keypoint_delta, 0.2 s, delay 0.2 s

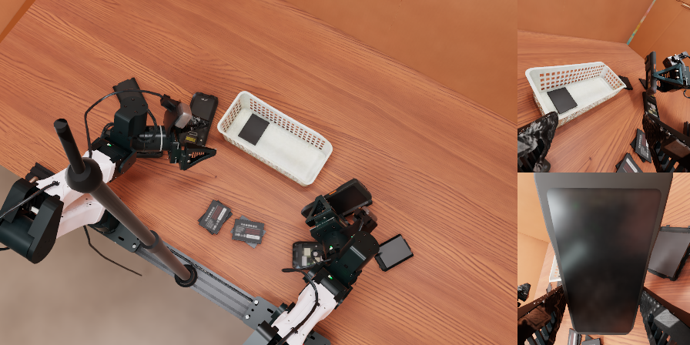R 163 1277 290, -7 48 87, 61 71 -34, 70. L -115 1234 446, 95 29 11, 23 -42 -88, 93. Camera 1394, 0 96 28, 100 0 0

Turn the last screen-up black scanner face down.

R485500537438452471411435538 L547488518467424434544475418
